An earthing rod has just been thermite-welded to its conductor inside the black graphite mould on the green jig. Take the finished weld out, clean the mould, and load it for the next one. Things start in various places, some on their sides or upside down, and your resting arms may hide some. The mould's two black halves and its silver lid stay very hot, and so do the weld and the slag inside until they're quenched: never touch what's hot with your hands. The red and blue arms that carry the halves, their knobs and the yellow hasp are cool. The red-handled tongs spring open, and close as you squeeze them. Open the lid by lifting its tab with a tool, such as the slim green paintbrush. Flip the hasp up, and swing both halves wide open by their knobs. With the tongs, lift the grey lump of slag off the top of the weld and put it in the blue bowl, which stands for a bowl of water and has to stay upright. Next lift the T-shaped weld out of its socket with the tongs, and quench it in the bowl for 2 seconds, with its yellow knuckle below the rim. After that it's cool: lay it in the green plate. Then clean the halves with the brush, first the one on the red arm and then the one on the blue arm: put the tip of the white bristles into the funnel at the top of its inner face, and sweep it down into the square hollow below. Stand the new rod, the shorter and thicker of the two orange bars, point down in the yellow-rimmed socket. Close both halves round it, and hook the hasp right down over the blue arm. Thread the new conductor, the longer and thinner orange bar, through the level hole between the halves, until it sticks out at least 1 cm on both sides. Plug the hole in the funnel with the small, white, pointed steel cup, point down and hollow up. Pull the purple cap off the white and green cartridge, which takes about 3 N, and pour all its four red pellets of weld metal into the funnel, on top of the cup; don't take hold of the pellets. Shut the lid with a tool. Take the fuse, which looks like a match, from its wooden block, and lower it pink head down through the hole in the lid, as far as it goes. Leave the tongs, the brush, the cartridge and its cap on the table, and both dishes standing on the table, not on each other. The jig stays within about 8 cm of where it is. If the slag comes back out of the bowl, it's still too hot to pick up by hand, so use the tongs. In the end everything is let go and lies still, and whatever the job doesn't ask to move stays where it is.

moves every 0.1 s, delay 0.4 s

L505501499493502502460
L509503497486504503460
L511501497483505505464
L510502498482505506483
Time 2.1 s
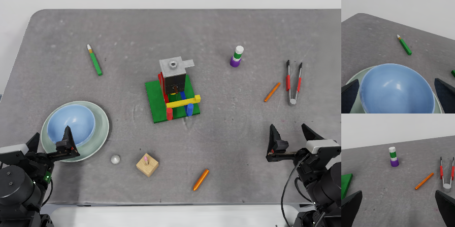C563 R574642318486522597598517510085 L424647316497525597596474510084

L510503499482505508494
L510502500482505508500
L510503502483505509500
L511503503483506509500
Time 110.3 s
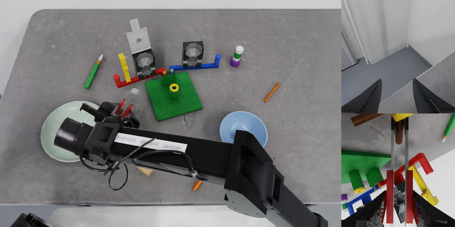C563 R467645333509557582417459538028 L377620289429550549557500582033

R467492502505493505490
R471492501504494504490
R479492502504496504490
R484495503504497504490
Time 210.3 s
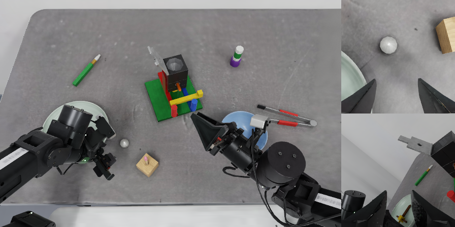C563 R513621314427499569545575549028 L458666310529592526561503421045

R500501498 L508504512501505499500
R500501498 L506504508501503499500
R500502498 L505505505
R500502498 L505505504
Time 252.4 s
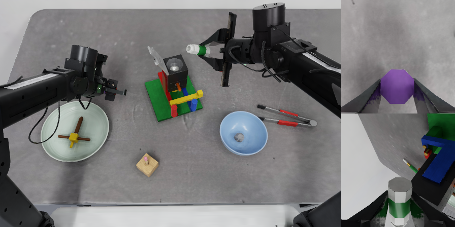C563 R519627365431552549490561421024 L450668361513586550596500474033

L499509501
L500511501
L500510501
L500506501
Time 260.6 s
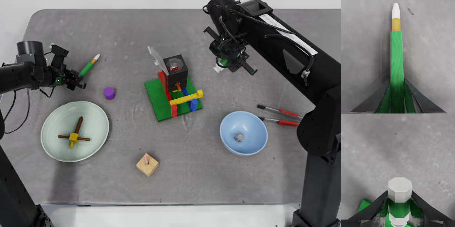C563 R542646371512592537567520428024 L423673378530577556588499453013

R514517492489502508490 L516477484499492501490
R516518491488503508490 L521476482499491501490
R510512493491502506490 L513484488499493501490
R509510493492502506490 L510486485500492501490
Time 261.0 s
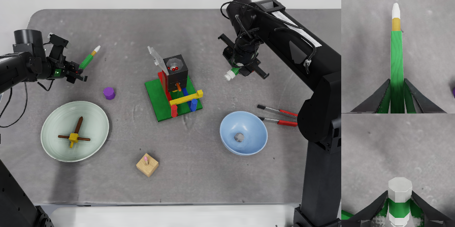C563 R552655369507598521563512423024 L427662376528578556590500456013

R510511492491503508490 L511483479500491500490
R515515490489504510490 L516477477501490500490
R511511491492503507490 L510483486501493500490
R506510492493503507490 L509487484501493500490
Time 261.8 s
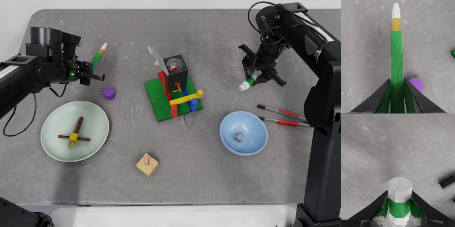C563 R564665365492600499556503417024 L441648363519578559596499471014

R495508496498500503490 L514487481500493501490
R496511498498500503490 L521482477501494500490
R496508499 L511487486501495500490
R497507498 L510488485501495501490
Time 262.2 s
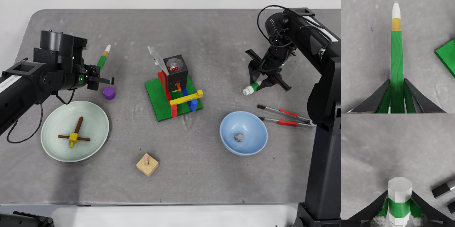C563 R568670363485599492552501415024 L448642356515578561597499477014

R497508498 L514484481501494501490
R497510499 L521479477502495500490
R497507499 L510485486502495501490
R497503498 L508487485502495501490
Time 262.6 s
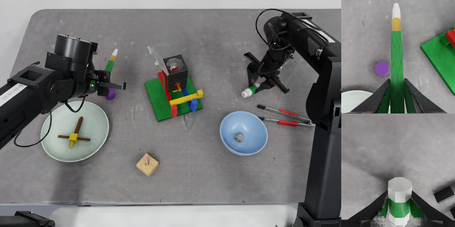C563 R568673363484598491553501415024 L455638348513579560598498481014

R497501498 L511484480502494501490
R497500498 L517480475503495500490
R497500499 L508485485503495501490
R497500499499501502523 L508487486501494501490
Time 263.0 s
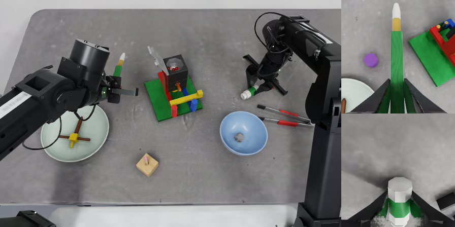C563 R568675363484598491553501415024 L463634341511579560599498484014

R497500498499501502523 L514485482501493501490
R497500498499501501519 L520484477501493501490
R497500498 L509489486501493501490
R498490499 L507488486503493502490
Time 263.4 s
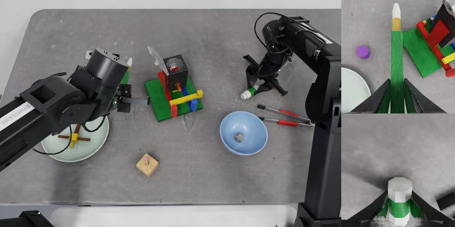C563 R568675363484598491553501415025 L470629332509579561599499487014

R499479499 L511483482504493502490
R500472499 L516480476505494501490
R500479497 L506486486504494501490
R500475495502497501500 L497493497504495502490
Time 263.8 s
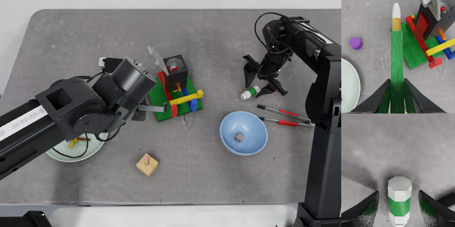C563 R568675363484598491553501415046 L478625325506580560600499491014

R500468495505494502500 L493495504504496502490
R499467497506494501500 L494495504504498501490
R498472495507492501500 L495495504503498501490
R497478493508491501500 L495495504503498501490
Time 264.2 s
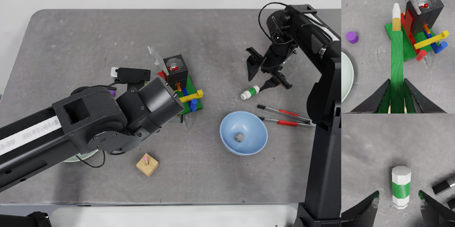C563 R568667364484598492553502415046 L484621317504579561600499495014

R497480495509491501500 L495496504503499501490
R497487499507493501500 L495495504503499501490
R497490498505494500500 L495495504503498501490
R496491497505495500500 L495496503503498501490
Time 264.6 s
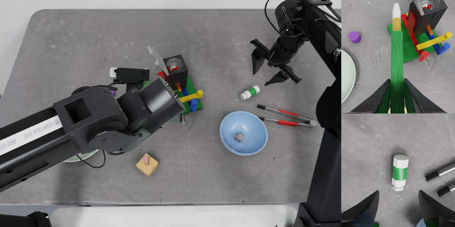C563 R568656362484599499560509421046 L484620317503579562600500496014

R496490497505495500500 L495496503503499501490
R497490498505495501500 L495496504503499501490
R497491498504496501500 L496496504503499501490
R497491497504496501500 L496496504503499501490
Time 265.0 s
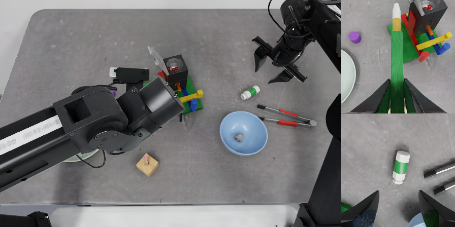C563 R568651361483598506567516427046 L483620317503579562600500496014

R497491497505496501500 L496496504503498501490
R497494499503497501500 L496496504503499501490
R497497501 L496496504503499501490
R497499500 L496495504503499501490
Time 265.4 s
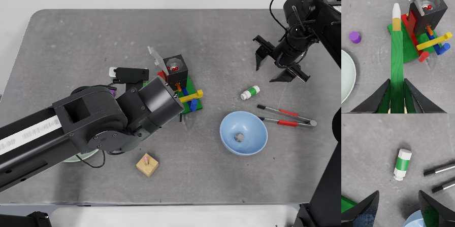C563 R568648360483598511570519432046 L483620317503579562600500496014

R497499500 L496495503503498501490
R497499500 L496495503503498501490
R496499500 L495496504503499501490
R497499501 L495495504503499501490
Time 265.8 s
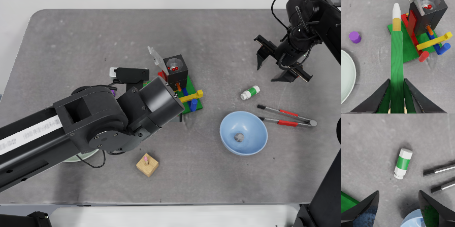C563 R568646359483598513572521434046 L483620317503579562600500496014

R497499501 L495495504503499501490
R497499500 L496496504503499501490
R497499500 L496496504503499501490
R497499500 L496496504503498501490
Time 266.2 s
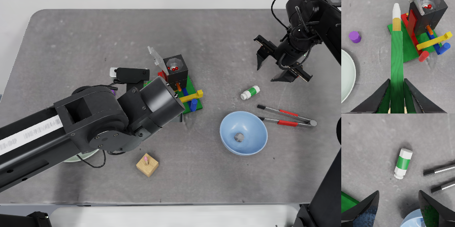C563 R568646359483598513573521435046 L483620317502579562600500496014

R497499500 L496496504503498501490
R497499500 L496496503503499501490
R498499500 L495495503503499501490
L496495504503499501490
L496495504503499501490
L496495503503499501490
R499490495507494499500 L496494516503499501490
R499480490513489498500 L496493528
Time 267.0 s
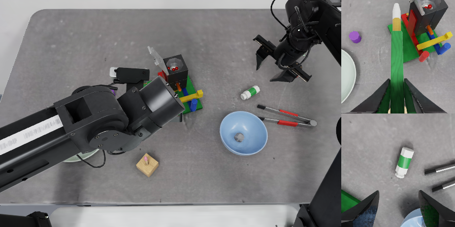C563 R567646359482598513573522435046 L483620317502579562600500496014

R498473489517486497500 L499492534502499500490
R499475489517485496500 L502492532
R500479487516485495500 L506490522
R500480487517485494500 L509488513
R500481486517485494500 L511487507
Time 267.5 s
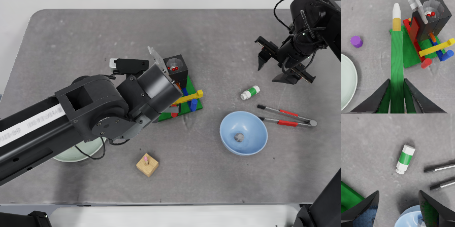C563 R567641356482596521578527443046 L483620323501579562600500497014

R500482486518485493500 L511489506
R500484485518486492500 L512491506
R500485485518486492500 L512492507
R501487485518486492500 L512494508502498501490
